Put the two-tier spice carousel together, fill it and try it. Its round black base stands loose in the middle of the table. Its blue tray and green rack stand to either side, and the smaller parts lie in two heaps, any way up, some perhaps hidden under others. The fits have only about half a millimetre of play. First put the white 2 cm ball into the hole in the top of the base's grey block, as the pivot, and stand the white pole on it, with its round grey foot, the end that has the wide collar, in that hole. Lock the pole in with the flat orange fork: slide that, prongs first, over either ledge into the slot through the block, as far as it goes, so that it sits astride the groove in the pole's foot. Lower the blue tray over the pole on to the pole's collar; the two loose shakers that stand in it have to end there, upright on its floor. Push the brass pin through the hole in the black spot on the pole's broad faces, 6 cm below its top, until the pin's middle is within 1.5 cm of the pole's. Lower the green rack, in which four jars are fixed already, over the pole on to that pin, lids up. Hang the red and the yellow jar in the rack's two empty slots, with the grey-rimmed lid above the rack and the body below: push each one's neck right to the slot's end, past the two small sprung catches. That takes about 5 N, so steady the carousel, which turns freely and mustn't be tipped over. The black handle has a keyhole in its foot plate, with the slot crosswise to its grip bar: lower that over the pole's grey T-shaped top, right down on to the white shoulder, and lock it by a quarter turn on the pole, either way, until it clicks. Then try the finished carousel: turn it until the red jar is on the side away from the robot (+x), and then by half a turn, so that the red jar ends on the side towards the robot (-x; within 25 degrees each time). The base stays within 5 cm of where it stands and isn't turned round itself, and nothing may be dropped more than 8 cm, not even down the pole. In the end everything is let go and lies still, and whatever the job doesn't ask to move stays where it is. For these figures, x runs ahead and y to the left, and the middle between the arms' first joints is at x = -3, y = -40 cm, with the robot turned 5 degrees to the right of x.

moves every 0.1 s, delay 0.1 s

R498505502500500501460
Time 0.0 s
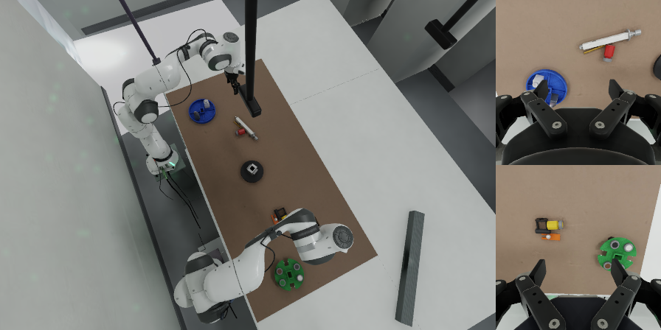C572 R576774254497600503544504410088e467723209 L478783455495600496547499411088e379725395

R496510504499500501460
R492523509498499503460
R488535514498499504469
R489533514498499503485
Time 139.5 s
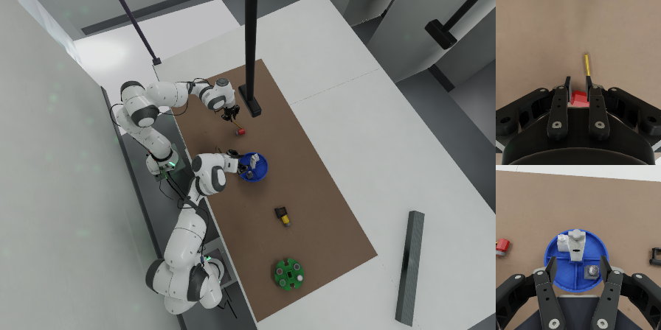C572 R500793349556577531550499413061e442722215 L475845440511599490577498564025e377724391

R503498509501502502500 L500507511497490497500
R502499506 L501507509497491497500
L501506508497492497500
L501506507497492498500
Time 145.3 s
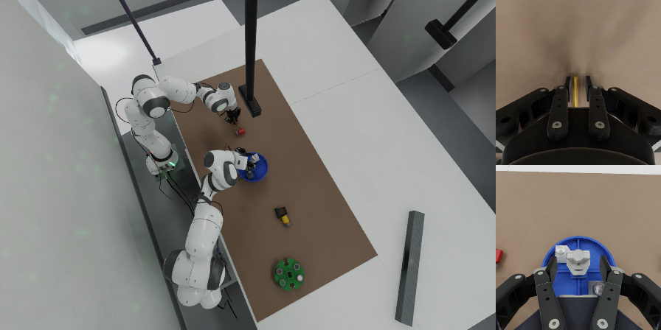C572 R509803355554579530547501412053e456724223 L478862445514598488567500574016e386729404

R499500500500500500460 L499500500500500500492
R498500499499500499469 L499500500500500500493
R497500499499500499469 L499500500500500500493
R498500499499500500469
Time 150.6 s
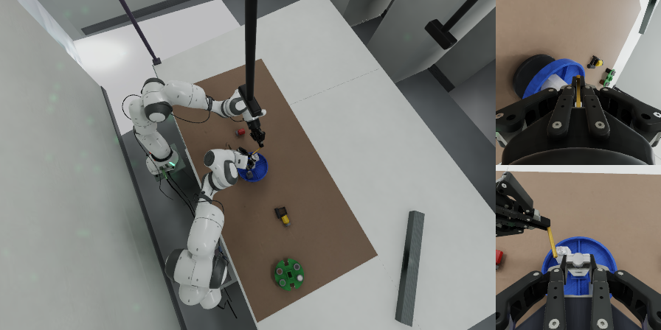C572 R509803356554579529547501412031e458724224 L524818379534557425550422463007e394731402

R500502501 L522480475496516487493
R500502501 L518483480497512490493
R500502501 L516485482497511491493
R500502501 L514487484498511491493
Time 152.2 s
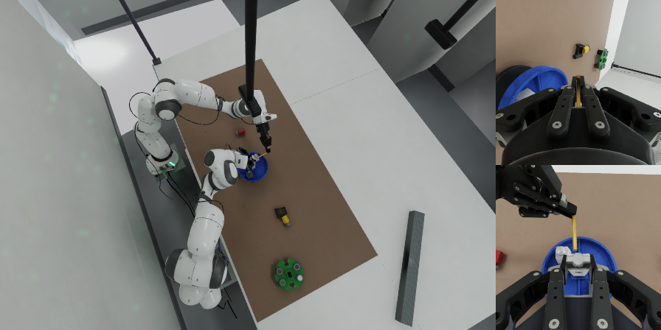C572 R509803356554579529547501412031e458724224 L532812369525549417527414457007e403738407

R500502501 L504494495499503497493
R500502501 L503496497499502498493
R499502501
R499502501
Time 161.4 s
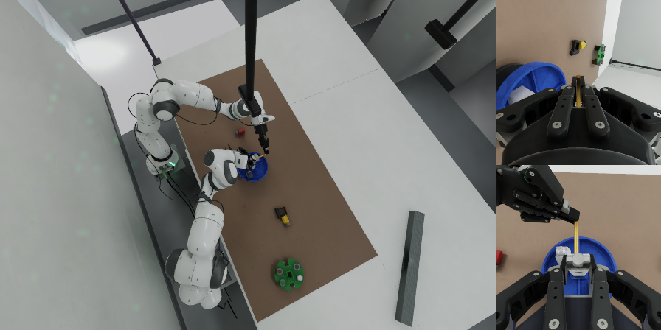C572 R509803356554579529547500412031e458724224 L529811366525547416522412457007e401736405

R500502501 L500497498
R500502501 L500497498
R500502501 L499497497
R500502501 L499497497
R500502501 L499497497
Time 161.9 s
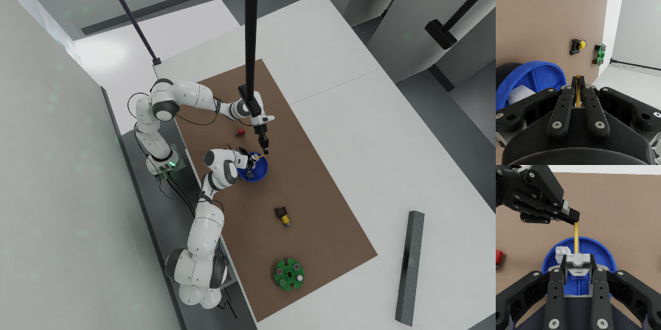C572 R509803356554579529547500412031e458724224 L529811366525547416522412457007e401736405

R500502501 L499497497
R500502501 L499497497
R500502501 L498497497
R500502501 L498497496
R500502501 L497497496
R500502501 L496497495
R500502501 L495497495
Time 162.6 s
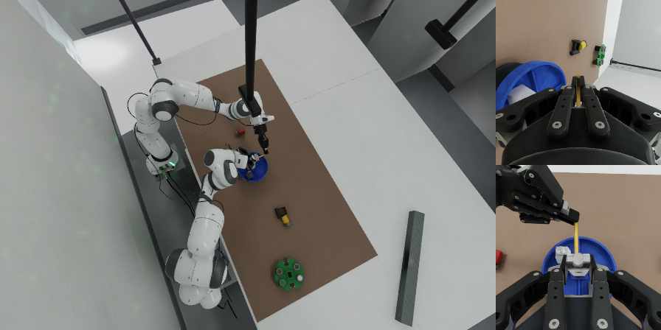C572 R509803356554579529547500412031e458724224 L529811366526548416522412457007e400735404

R500502501 L494497494
R500502501 L494498494
R500502501 L493498493
R500502501 L493498493
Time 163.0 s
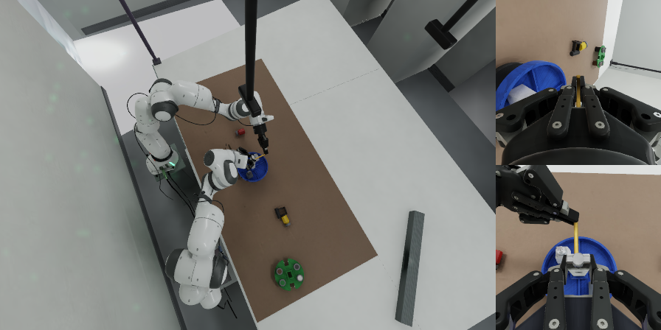C572 R509803356554579529547500412031e458724224 L529811366527548416523412457007e400735404

R500502501 L493498493
R500502501 L494498493
R500502501 L494498493
R500502501 L494498493
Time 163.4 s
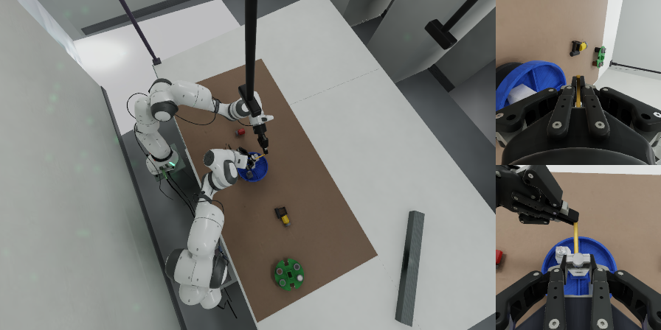C572 R509803356554579529547500412031e458724224 L529811367527548416523412458007e400735404

R500502501 L494497493
R500502501 L494497493
R500502501 L494497493
R501502501 L498497494
R501502501 L500497496498500499493
R501502501 L503497497
R501502500 L504497498
R501502500 L506497499
R501502500 L508497500
R501502500 L510497501
R501502501 L511497502
R501502501 L511497502
R501502501 L511497502
R501502501 L511497502
R501502501 L511497502
R500502501 L510498501
R500502500 L509500501
R500502500 L506501500
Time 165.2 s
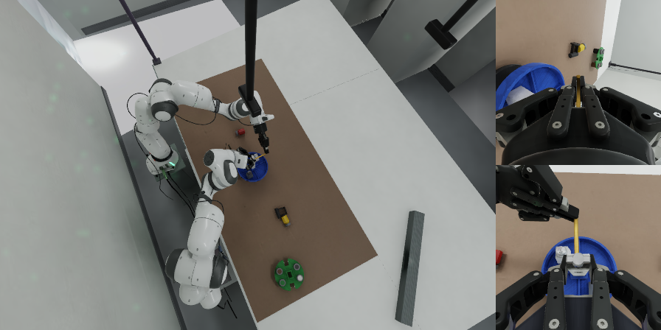C572 R509803356554579529547500412031e458724224 L530810367528547416522412458007e400735404

R500502500 L504502499
R500502500
R500502500
R500502501 L498499499
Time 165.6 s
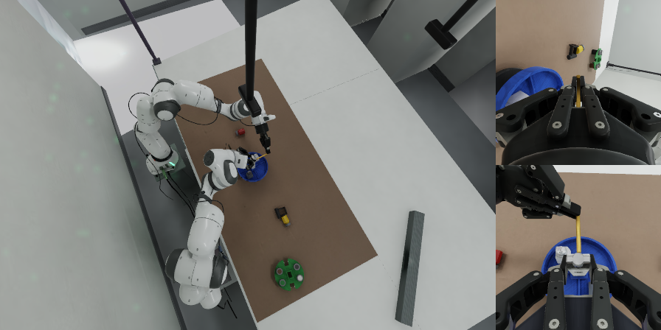C572 R509803356554579529547500412031e458724224 L532810367528545415522411460007e402737406

R500502501 L497499500
R500502501 L497499500
R500502501 L497500501
R500502501 L497500501
R500502501 L497500501
R500502501 L497500501
R500502501 L497500501
R500502501 L497500501
R500502501 L497500501
R500502501 L497500501
R500502501 L497501501
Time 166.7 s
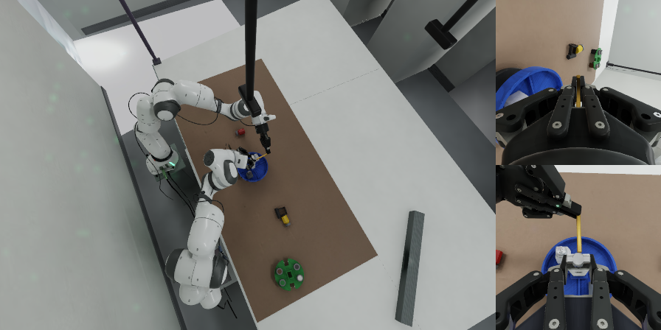C572 R509803356554579529547500412031e458724224 L532810367528545415522411460007e402737406

R500502501 L497502500
R500502501 L498502500
R500502501 L498502500
R500502501 L498501501
R500502501 L499501501
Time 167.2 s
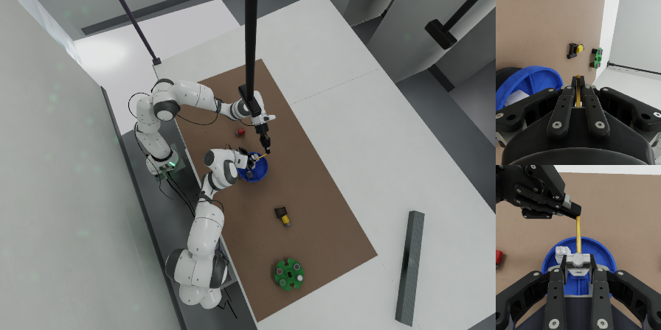C572 R509803356554579529547500412031e458724224 L531810367528546415522411459007e402736406

R500502501
R500502501
R500502501
R500502501
R500502501
R500502501 L500499500500499501493
R500502501
R500502501 L498499498
R500502501 L496499497
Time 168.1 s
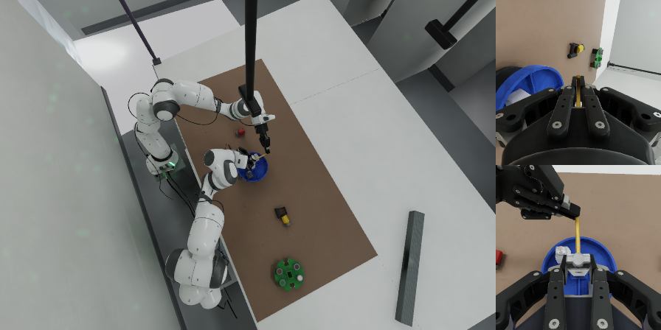C572 R509803356554579529547500412031e458724224 L531810367528546416523412459007e401736405

R500502501 L495499497
R500502501 L496499497
R500502501 L498499498
R500502501 L499498498
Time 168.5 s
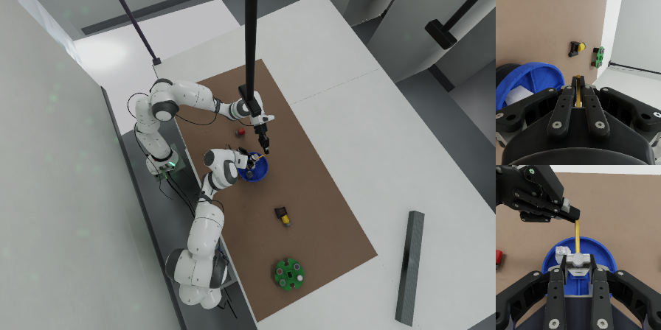C572 R509803356554579529547500412031e458724224 L529810366527547416523412458007e400735405

R500502501 L501498499
R500502501 L502498499
R500502501 L501498499
R500502501 L501498498
R500502501 L500498498
R500502501 L500498497
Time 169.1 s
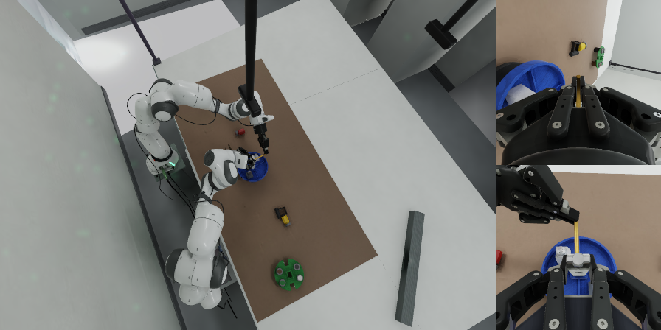C572 R509803356554579529547500412031e458724224 L529810366527547416524412459007e400735404

R500502501 L499498498
R500502501 L499498498
R500502501 L499498498
R500502501 L499499498
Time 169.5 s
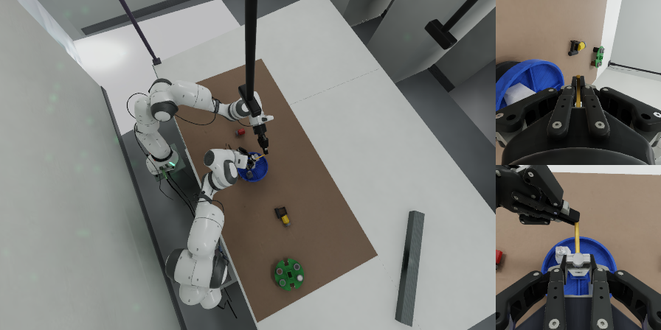C572 R509803356554579529547500412031e458724224 L529810366528547416524412459007e399735404

R500502501 L499499498
R500502501 L498499497
R500502501 L498499497
R500502501 L497499496
R500502501 L496498496
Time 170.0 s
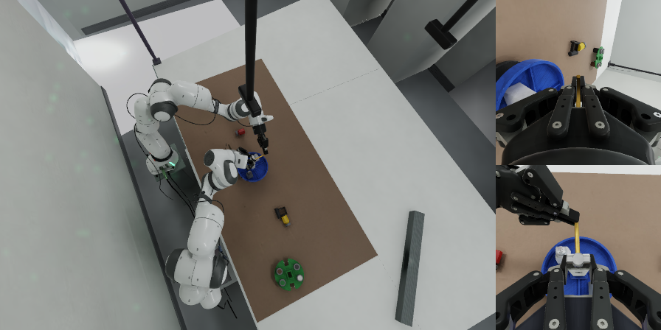C572 R509803356554579529547500412031e458724224 L528810366528547416525412459007e399734404

R500502501 L495498495
R500502501 L495498495
R500502501 L494498495
R500502501 L495498494
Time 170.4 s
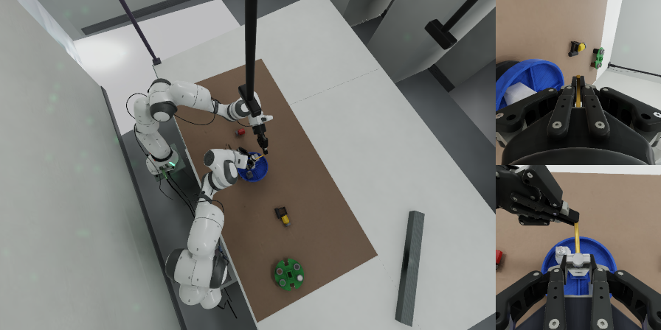C572 R509803356554579529547500412031e458724224 L528810366529547416525412459007e399734403

R500502501 L495499494
R500502501 L495499494
R500502501 L495499494
R500502501 L496498495
R500502501 L498497497
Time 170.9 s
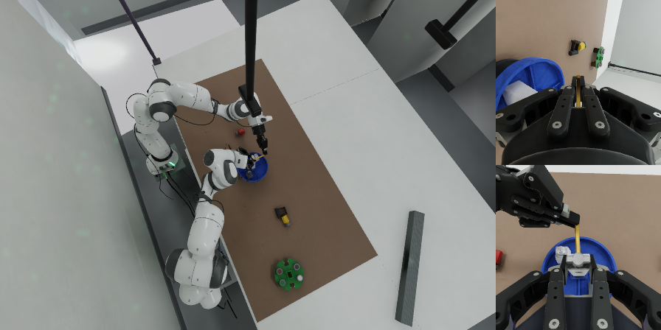C572 R509803356555579529547500412031e458724224 L527810365528547416525412459007e398734403

R500502501 L501497499
R500502501 L502498500
R500502501 L502498501
R500502501 L502498501
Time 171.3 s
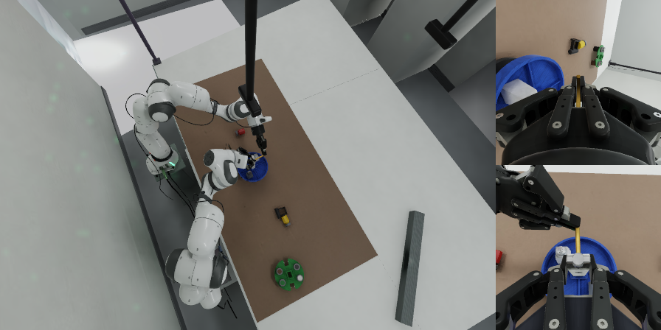C572 R509803356555579529547500412031e458724224 L526810364528547416524412459007e397733402

R500502501 L500499499499499501493
R500502501 L497500498
R500502501 L496500497499498501493
R500502501 L494500495
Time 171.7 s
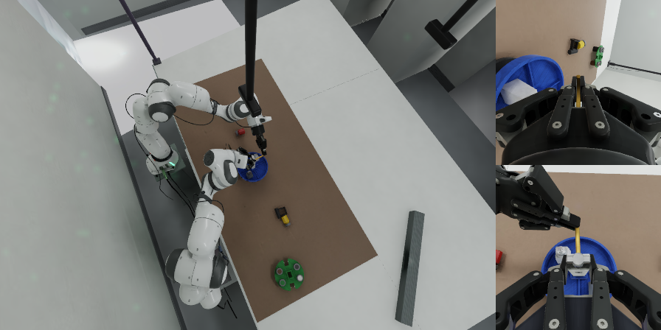C572 R509803356555579529547500412031e458724224 L526810365528546416524412460007e397733402

R500502501 L491500494
R500502501 L490500492
R500502501 L487500491
R500502500 L485500489
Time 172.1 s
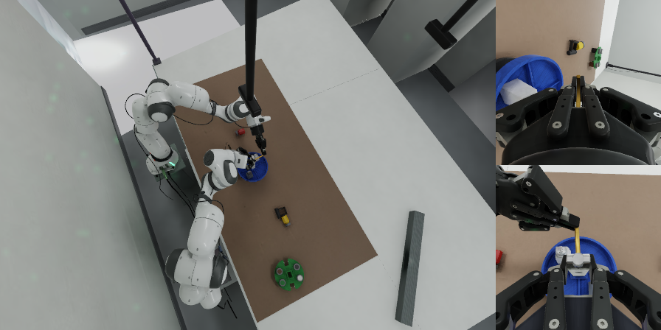C572 R509803356555579529547500412031e458724224 L526810365530545416524411461007e396732402

R501502500 L483501488
R502502500 L481501486
R502502500 L500500500500500500493
R503502500 L500500500
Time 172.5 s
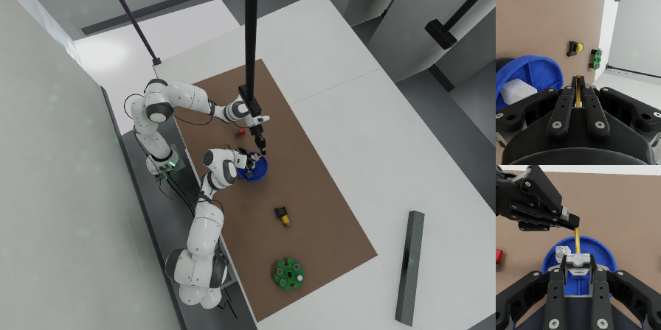C572 R508803356555579529547500412031e458724224 L525810365532545417524411461007e395732401

R503502500
R503502500
R501502500
R499502501500500500490
L500500500500500500514
L500500500500500500512
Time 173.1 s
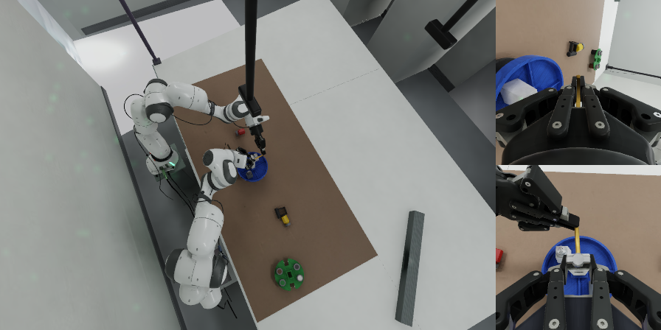C572 R508803356555579529547500412031e458724224 L525810365532545417524411461007e395732401

L500500500500500500512
L502501501
L503501502
L503501503
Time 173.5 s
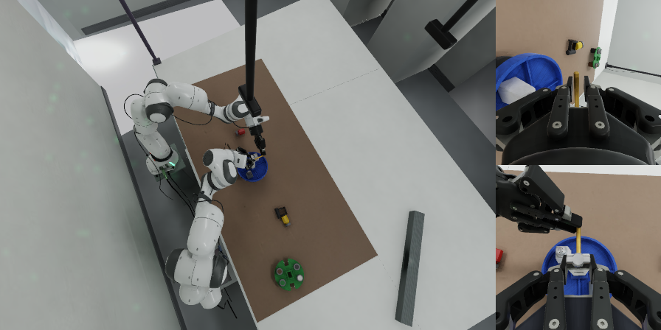C572 R508803357555579529547499412031e458724224 L525810364531545416524411461019e395732401

L503501503
R499502500 L503501503
R499502500 L503501502
R499502500 L502501501
R499502500
R499502500 L505501500
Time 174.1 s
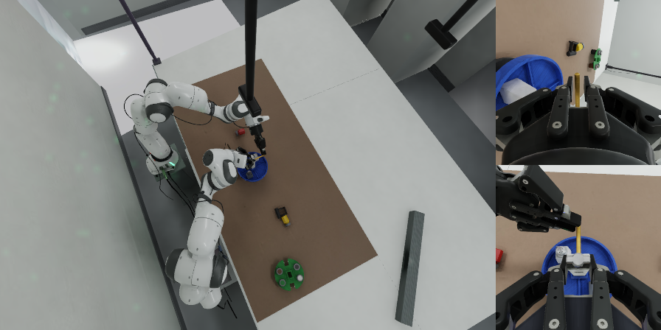C572 R509803357555579529547499412031e458724224 L525810365532545417524411461019e395732401

R499502500 L508502501
R499502500 L515502504
R499502500 L522502508
R499502500 L523504508
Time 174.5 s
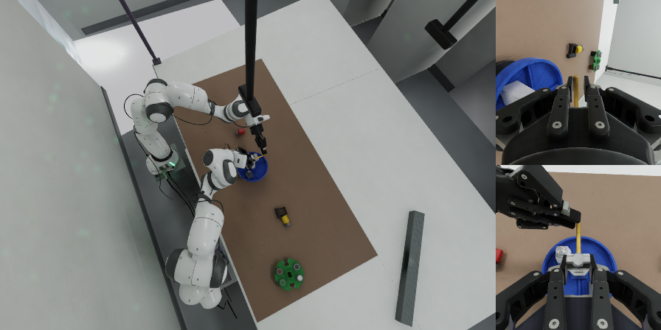C572 R509803357555579529547499412031e458724224 L527809366534545417523411461019e396732401

R499502500 L521507508
R499502500 L515510505501502503500
R499502500 L510511503501502503500
R499502500 L506510501501502503500
